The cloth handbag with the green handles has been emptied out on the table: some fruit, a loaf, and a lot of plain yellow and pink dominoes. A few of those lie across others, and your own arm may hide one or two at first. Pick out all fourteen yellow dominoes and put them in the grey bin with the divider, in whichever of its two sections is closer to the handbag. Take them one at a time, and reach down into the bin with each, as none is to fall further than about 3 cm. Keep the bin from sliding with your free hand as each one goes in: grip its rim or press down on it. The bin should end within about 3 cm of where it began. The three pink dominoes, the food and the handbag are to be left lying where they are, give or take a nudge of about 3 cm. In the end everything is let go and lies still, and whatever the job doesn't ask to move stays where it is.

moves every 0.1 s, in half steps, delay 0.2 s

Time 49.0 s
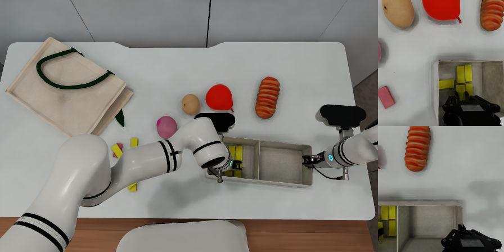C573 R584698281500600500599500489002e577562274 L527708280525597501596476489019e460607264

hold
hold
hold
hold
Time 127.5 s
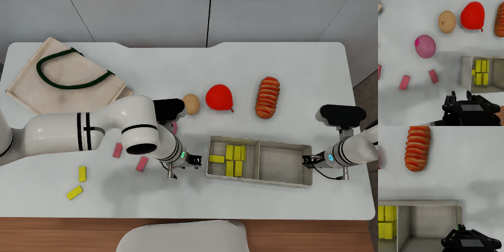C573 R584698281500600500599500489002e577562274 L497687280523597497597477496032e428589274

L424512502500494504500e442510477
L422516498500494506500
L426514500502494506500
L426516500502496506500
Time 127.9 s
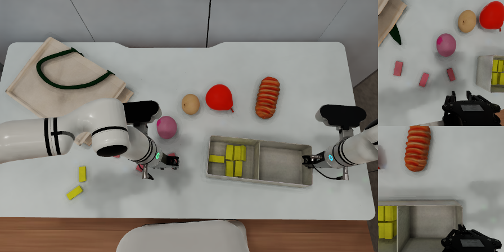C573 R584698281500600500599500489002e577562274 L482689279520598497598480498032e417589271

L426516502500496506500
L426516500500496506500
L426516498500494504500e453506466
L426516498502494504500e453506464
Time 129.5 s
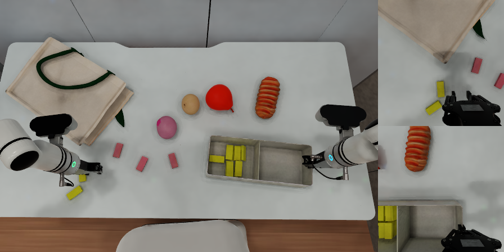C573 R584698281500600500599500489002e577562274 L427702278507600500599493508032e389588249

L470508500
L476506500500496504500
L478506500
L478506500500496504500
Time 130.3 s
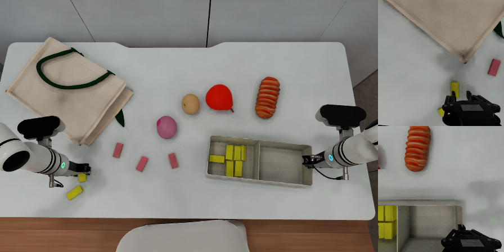C573 R584698281500600500599500489002e577562274 L417705278502600500599498512032e387588247

L494512500
L498508500
hold
hold
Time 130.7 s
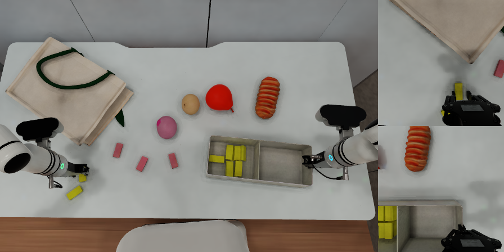C573 R584698281500600500599500489002e577562274 L416706277501600500599499513032e387589247

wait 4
L500506500
L500512500500500502500
L500512498
L502512500
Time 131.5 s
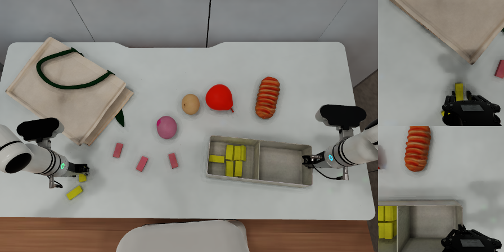C573 R584698281500600500599500489002e577562274 L415707278500600500599500513032e388589247

L500514502
L502516500
L502510498
L502504498
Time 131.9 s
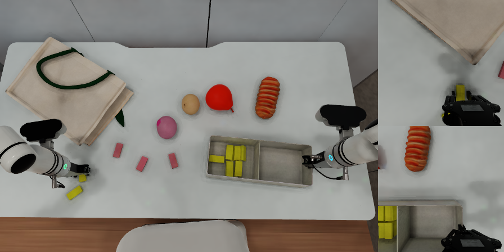C573 R584698281500600500599500489002e577562274 L415710278500600500599500513032e389591248

hold
hold
L500498500500500500468
L500498500500500500468
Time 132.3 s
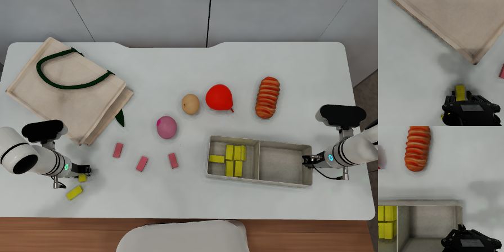C573 R584698281500600500599500489002e577562274 L416711278500600500599500513032e389592248

L500498500500500500480
L498498500500500500482
L504480500500500500482
L508462501500500500482
L535444509502502498490
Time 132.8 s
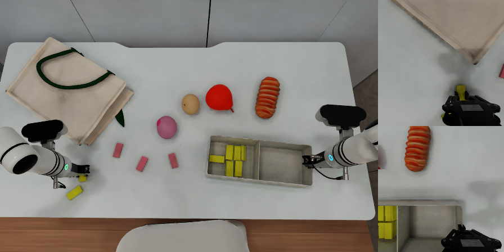C573 R584698281500600500599500489002e577562274 L416710277500600500599500513019e389592248

L559436513504504498490
L575440518504506496490
L575446518504506496490
L571456516504506496490
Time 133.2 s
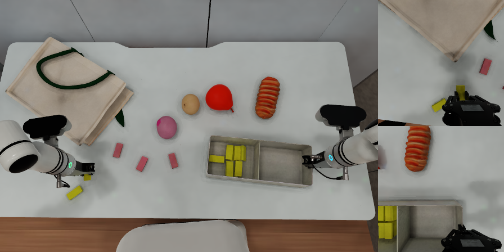C573 R584698281500600500599500489002e577562274 L425700278501600501599499512019e389587250

L569464514502506496490e520508524
L569470512502506496490e524516524
L572474508502506496490
L574478508502506496490
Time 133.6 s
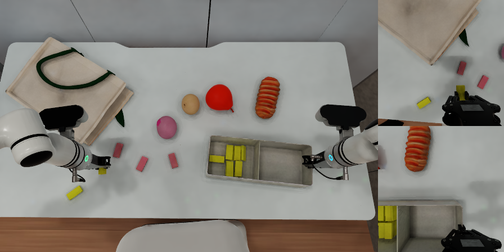C573 R584698281500600500599500489002e577562274 L438691281504600503599496509019e393585256

L577478512504506496490
L577482510502506496490
L577486510502508494490
L577490510502506494490e546524526
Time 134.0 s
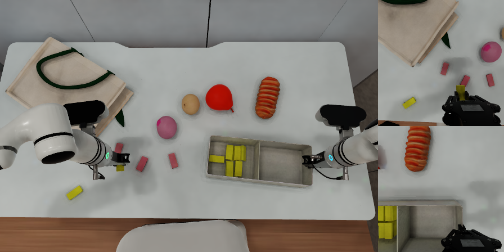C573 R584698281500600500599500489002e577562274 L452687282506600504600494507019e400587261

L577492510502506496490e550526524
L580496506502506496490
L580498506502504496490
L580500508502504496490
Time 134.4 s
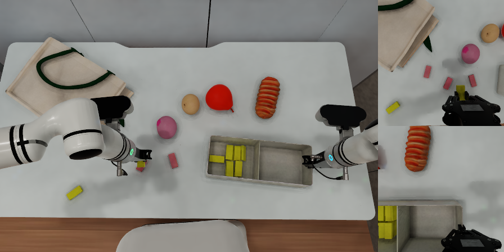C573 R584698281500600500599500489002e577562274 L467685284509599506600491503019e409591267

L580502508502506496490
L580502508502506496490
L578502508502506494490
L580502506504506494490e558522505
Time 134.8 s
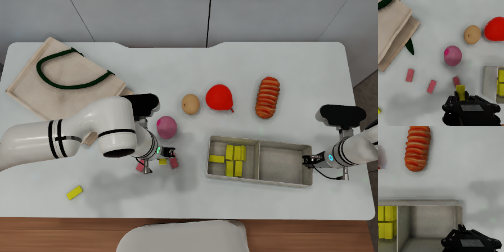C573 R584698281500600500599500489002e577562274 L482686286511599507599489500019e421594271

L578502506502506496490e562522503
L578506502500506496490
L578506504502504496490
L580508504502504496490
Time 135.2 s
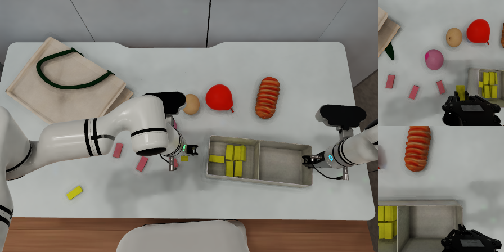C573 R584698281500600500599500489002e577562274 L496686289514599508599486497019e433597272

L580508506502506494490
L578514504502506494490
L576518504502506496490
L572524504502506496490
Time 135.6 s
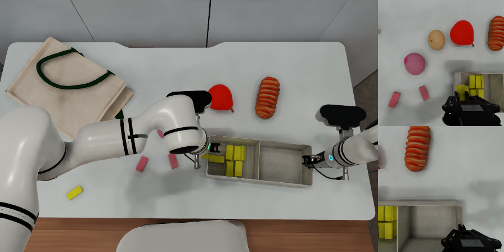C573 R584698281500600500599500489002e577562274 L511688291517598510598483494019e445598272

L564526501502504496490
L540518497
L530520496500504496490
L526526500
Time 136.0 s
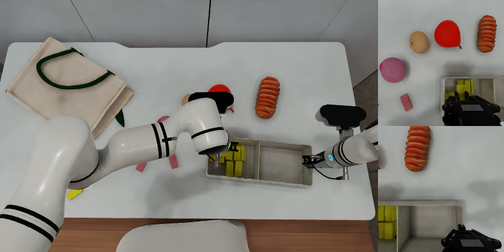C573 R584698281500600500599500489002e577562274 L523693293519597511598482491019e457600269

L520520498500502498490e523496494
L518518495e518494495
L514516503500502498490
L508518501
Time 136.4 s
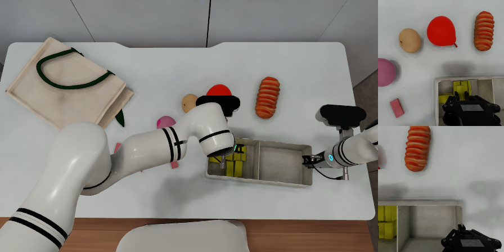C573 R584698281500600500599500489002e577562274 L527698293521597511597480489019e461601267

L506516496
L508514497
L508512497
L508512497e510494499
